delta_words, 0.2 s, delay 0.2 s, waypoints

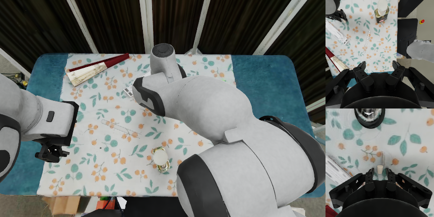R 6 789 386, 0 100 0, 0 0 -100, 40. L -257 507 117, 2 100 1, -5 1 -100, 85. Camera 820, 1 93 37, 100 -1 0

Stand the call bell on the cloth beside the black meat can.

R right 23 up 55 away 4 tipaway 0 open 4
